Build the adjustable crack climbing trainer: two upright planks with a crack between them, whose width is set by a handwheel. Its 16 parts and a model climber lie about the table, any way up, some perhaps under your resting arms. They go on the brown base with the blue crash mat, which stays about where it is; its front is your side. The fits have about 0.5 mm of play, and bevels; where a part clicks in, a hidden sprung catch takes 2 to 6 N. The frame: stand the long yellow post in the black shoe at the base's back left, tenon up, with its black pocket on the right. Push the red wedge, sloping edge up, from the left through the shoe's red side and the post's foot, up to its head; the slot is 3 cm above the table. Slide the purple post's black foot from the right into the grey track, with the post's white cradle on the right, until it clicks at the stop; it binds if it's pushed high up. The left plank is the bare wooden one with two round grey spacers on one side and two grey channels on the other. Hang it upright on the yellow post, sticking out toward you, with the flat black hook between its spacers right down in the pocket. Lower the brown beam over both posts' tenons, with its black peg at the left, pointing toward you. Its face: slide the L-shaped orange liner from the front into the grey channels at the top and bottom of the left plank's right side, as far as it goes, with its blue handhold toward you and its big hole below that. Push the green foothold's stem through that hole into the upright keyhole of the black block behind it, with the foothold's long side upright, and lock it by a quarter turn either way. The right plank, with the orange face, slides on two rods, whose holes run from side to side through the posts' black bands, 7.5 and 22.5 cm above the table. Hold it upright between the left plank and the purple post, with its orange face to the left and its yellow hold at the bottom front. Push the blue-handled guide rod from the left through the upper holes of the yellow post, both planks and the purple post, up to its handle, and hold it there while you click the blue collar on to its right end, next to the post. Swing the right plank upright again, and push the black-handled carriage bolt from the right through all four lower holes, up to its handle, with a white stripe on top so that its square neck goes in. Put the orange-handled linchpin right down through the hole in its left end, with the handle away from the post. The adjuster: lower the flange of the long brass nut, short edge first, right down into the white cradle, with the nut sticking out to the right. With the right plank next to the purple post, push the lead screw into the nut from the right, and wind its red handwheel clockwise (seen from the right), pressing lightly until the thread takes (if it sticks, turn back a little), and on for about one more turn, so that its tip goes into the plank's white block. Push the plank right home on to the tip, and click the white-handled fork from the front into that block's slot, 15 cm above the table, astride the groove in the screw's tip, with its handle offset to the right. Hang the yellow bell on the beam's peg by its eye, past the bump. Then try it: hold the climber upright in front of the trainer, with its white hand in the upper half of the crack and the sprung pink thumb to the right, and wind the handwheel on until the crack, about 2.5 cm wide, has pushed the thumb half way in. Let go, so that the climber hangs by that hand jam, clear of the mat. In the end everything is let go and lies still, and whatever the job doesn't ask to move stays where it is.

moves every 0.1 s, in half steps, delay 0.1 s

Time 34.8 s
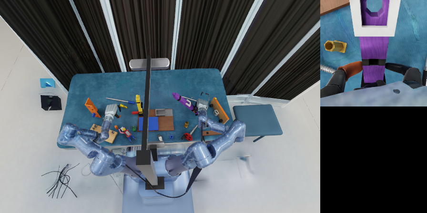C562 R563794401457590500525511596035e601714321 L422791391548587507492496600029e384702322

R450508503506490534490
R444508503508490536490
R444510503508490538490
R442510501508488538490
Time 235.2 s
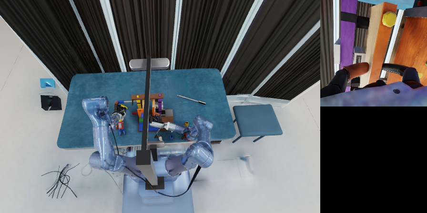C562 R487783388481499598403515481018e564731343 L422760399477470592492595529018e431667342

hold
hold
hold
R500502498504492500490
R502504498506486498490
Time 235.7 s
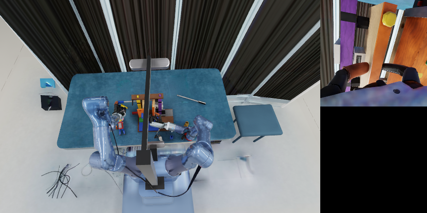C562 R487784388479499598403515480018e564732343 L422760399477470593493595529018e431667342

R500502502506490498490 L506500500
R496494506 L510500501
R498486506 L508500500
R500484506 L508500500
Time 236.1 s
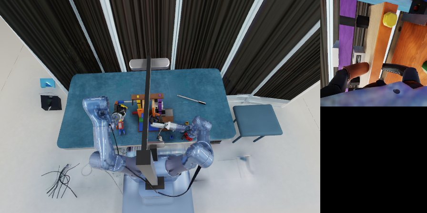C562 R487785387474498597405518475018e563732343 L422760399477470592493595529018e431667342

R502484504 L508500500
R502484502 L508500500
R502488502 L508500500
R504492502 L508500500
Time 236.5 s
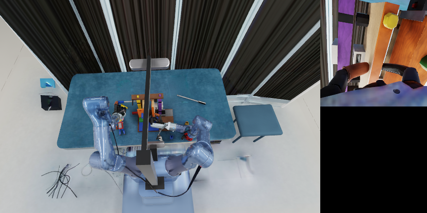C562 R486784386474497596405518475018e563732343 L422760399477470592493595529018e431667342

R504494504 L508500500
R504498504 L508500500
R504500506 L508500500
R502502506 L508500500
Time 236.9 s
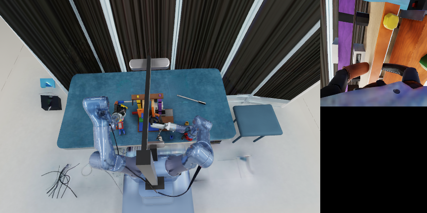C562 R487784386474496597405517475018e563732343 L422760399477470592493595529018e431667342

R502502508 L508500500
R503502510 L508500500
R503500512 L508500500
R503498512 L508500500
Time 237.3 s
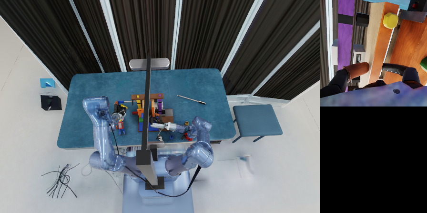C562 R487785387474496597405517475018e562733343 L422760399477470592493595529018e431667342

R501494510 L508500500
R501490510 L508500500
R504490506 L508500500
R504492502 L508500500
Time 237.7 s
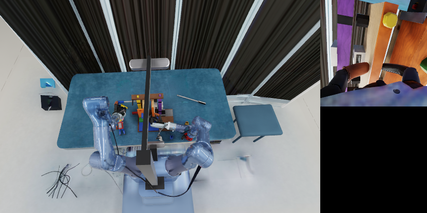C562 R486785387474497596405517475018e562733343 L422760399477470592493595529018e431667342

R504492504 L508500500
R504494506 L508500500
R504494506 L508500500
R504494506 L508500500
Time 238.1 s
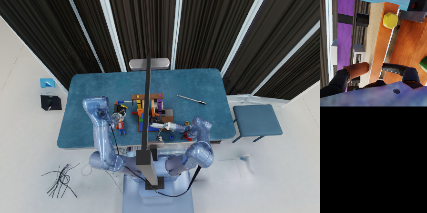C562 R487785387474497597405517475018e563733343 L422760399477470592493595529018e431667342

R504494506 L508500500
R504494506 L508500500
R504494506 L508500500
R504494506 L508500500
R502494504 L508500500
R502496504 L508500500
R502496504 L508500500
R502496504 L508500500
R500496502 L508500500
L508500500
L506500500
L504500500500506500490
hold
L504498502
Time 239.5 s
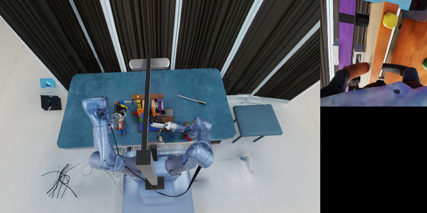C562 R487784387475497597405517476018e563732343 L422760399478470593493595529018e430667342

L504498502
L504498502
L504498502
L504498502
L504498502
L504498502
L508498502
L514498503
L520498503
L526498503502506500490
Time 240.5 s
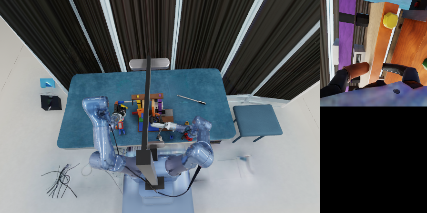C562 R487784387475497597404517476018e563732343 L422760399477470593492595529018e431667342

L530498504502510496490
L500500500500500500490
hold
hold
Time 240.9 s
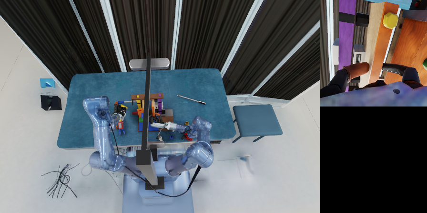C562 R487784387475496597404517476018e563732343 L422760399477470593492595529018e431667342

hold
hold
R502502498502496500490
R502502498504494502490
R502502500 L506500500
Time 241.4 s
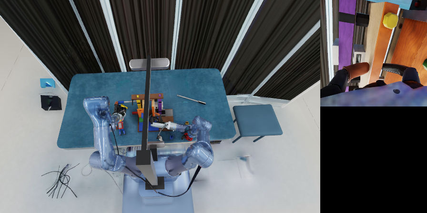C562 R487784388473495596405517474018e562733343 L422760399477470592492595529018e432667342

R500502502 L510500501
R500498500 L510500501
R500496498 L510500501
R500496496 L508500500
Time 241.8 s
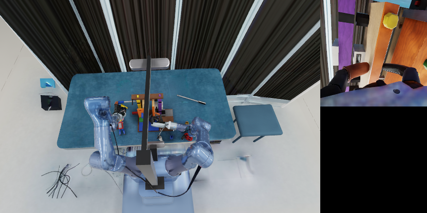C562 R487784388472495596405516473018e562734342 L422760399476470592492595529018e432667343

R500496496 L510500501
R500500494 L510500501
R500502494 L510500501
R500506494 L510500501
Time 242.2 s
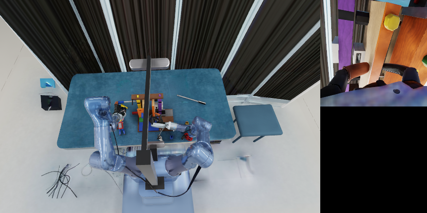C562 R487783387472494596405516474018e562733342 L422760399476470592492595529018e433667343

R502510496 L510500501
R500512496 L510500501
R500514496 L508500500
R500516500 L508500500
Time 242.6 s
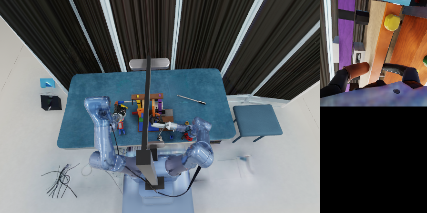C562 R487783387473493596405516474018e562734342 L422760399476470592492595529018e433667343

R500516502 L510500501
R500512502 L508500500
R500508502 L508500500
R500506502 L508500500
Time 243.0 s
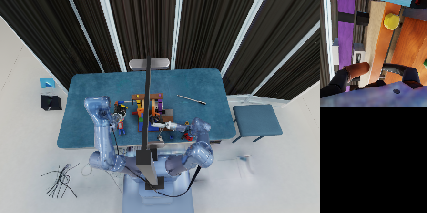C562 R487784388473494596405516474018e562735342 L422760399476470592492595529018e433667343

R500502502 L508500500
R500502498 L510500501
R500504492 L510500501
R500504494 L510500501
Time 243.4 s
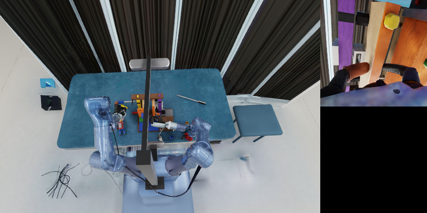C562 R487784388473494596405516474018e562734342 L422760399476470592492595529018e433667343

R500506496 L510500501
R500506496 L510500501
R500506496 L510500501
R500506496 L510500501
R500506496 L510500501
R500506498 L510500501
R500506498 L510500501
R500506498 L506498502500506500490
R500506498 L504498504500510502490
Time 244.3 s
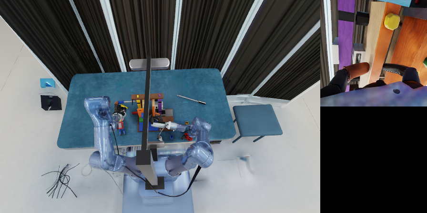C562 R487784387473494596405516474018e562734342 L422760399476470592492595529018e432667342

R500504498 L504498502500508502490
hold
hold
hold
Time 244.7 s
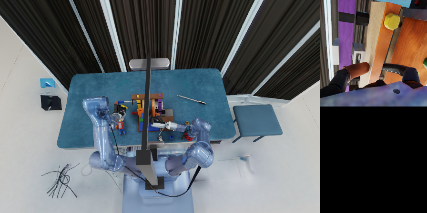C562 R487784387472494596405516474018e562734342 L422760399479470593492595529018e431667342

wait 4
L508500500
L514500501
L520500501
L524500501500506498490
L528500502500508494490
L534500502500510494490
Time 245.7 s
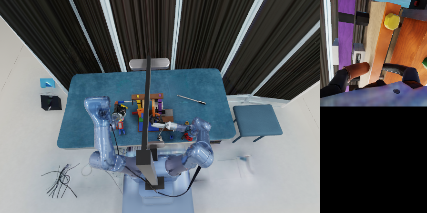C562 R487784387472494596405516474018e562734342 L422760399478470593492595529018e432667342

L500500500500500500490
hold
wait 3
R500500500504498500490
R500502498508496500490
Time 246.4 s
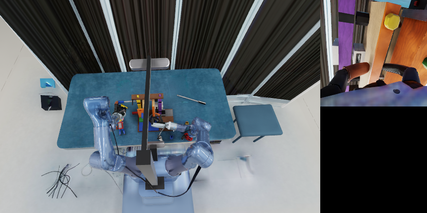C562 R487784387472493596405517473018e562735342 L422760399478470593492595529018e432667342

R498500500506498500490 L506500500
R498500504 L510500501
R498496504 L510500501
R498492502 L508500500
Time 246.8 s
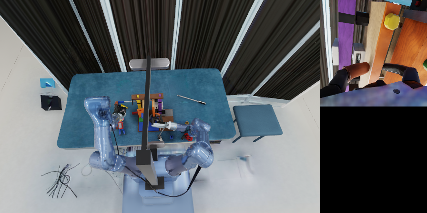C562 R487785388471491595405518473018e561736341 L422760399477470592491595529018e433667342

R500492498 L508500500
R500492498 L508500500
R500494496 L508500500
R500498496 L508500500
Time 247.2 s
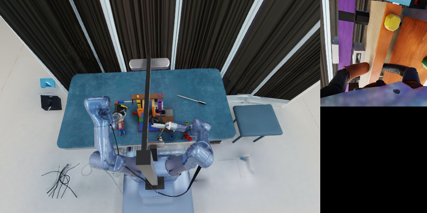C562 R487784387471492595405518473018e562735342 L422760399477470592491595529018e433667342

R500502496 L508500500
R500504498 L508500500
R498506498 L508500500
R498506500 L508500500
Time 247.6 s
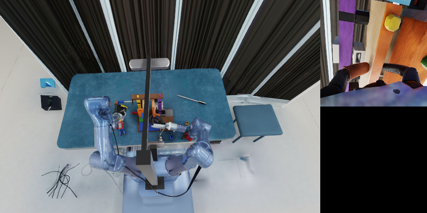C562 R487785386472491595405518473018e562735341 L422760399477470592491595529018e433667342

R498506502 L508500500
R500506504 L508500500
R500504504 L508500500
R500502506 L508500500
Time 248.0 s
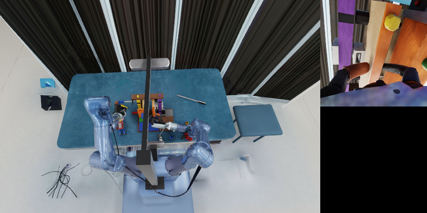C562 R487785387471491595405517473018e561736341 L422760399477470592491595529018e433667342

R498498506 L508500500
R498496504 L508500500
R500496500 L508500500
R500498496 L508500500
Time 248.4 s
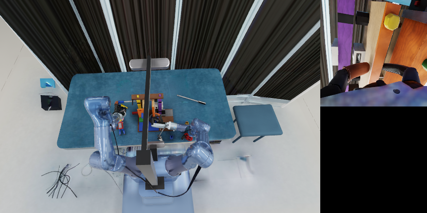C562 R487785387471491595405517473018e561736341 L422760399477470592491595529018e433667342

L508500500
L508500500
L508500500
L508500500
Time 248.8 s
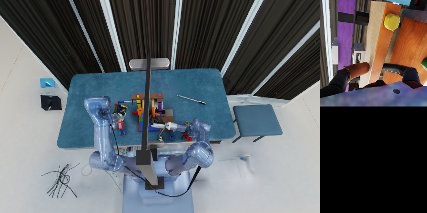C562 R487785387471491595405518473018e561736341 L422760399477470592491595529018e432667342

L508500500
L508500500
L508500500
L508500500
L506500502
L504498502500506500490
L504498502
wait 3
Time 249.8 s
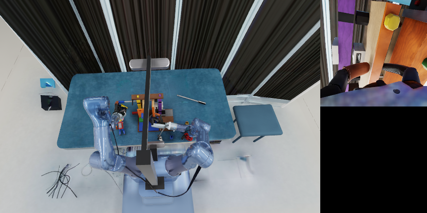C562 R487785387471491595405518473018e561736341 L423760399479470593492595529018e432667342

hold
L504500500
L508500500
L514500501
L520498499500506496490
L524498499501512490490
L528498500500510492490
